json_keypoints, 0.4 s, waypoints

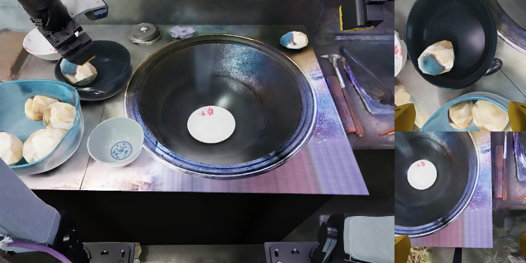R 272 -270 327, 49 1 -87, 0 -100 -1, 93. L 404 269 204, 39 8 -92, -66 -66 -34, 75. Camera -64 0 544, 57 1 -82, 0 -100 -1
{"right": {"points": [213.2, -271.1, 432.0, 271.7, -213.9, 327.6, 271.6, -326.7, 326.7]}, "left": {"points": [357.6, 259.8, 313.9, 373.0, 238.0, 187.7, 435.9, 300.9, 219.9]}}

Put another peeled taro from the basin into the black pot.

{"right": {"points": [213.1, -271.0, 432.1, 271.6, -213.6, 327.8, 271.5, -326.6, 326.8]}, "left": {"points": [320.8, 290.1, 295.0, 373.0, 254.9, 182.4, 396.2, 344.1, 205.2]}}
